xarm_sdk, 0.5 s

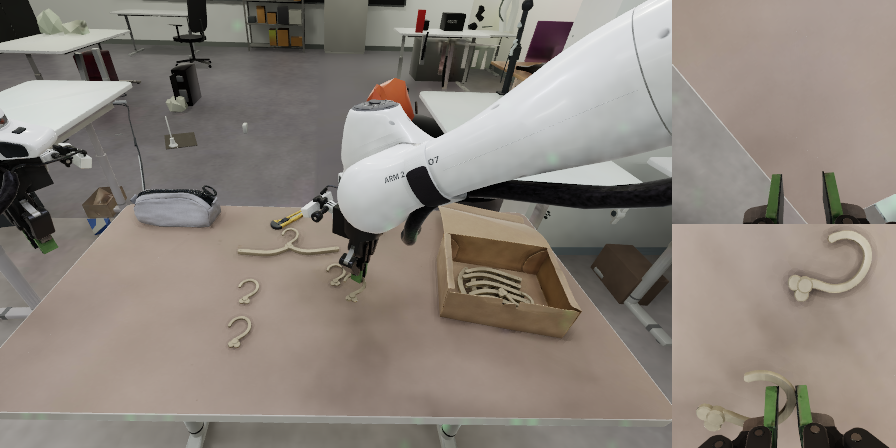R 411 -60 84, 0 0 -100, 86 -52 0, 11. L 374 506 182, 0 0 -100, -51 -86 0, 29. Camera -75 4 577, 80 -2 -60, 0 -100 3
right.set_servo_cartesian([411.0, -59.6, 83.6, 179.8, 0.1, 58.9])
right.set_gripper_position(110)
left.set_servo_cartesian([374.3, 505.6, 182.4, -179.9, 0.2, -30.4])
left.set_gripper_position(302)

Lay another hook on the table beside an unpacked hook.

right.set_servo_cartesian([407.8, -23.5, 68.3, 180.0, 0.0, 65.7])
right.set_gripper_position(3)
left.set_servo_cartesian([374.4, 505.7, 182.4, -179.9, 0.2, -30.5])
left.set_gripper_position(299)
